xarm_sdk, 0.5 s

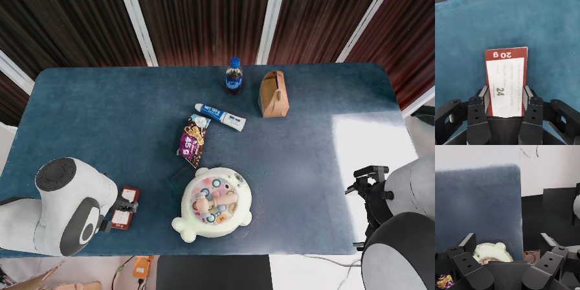R 335 -251 310, 0 1 -100, -100 3 0, 85. L 384 295 26, 0 0 -100, 16 99 0, 44. Camera 263 -7 767, 42 3 -91, 4 -100 -1
right.set_servo_cartesian([335.0, -250.8, 309.8, 179.8, 0.4, -91.5])
right.set_gripper_position(850)
left.set_servo_cartesian([383.7, 295.0, 26.4, -179.8, -0.2, 170.7])
left.set_gripper_position(444)

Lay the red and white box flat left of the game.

left.set_servo_cartesian([384.7, 294.9, 26.1, -179.9, -0.3, 170.8])
left.set_gripper_position(636)
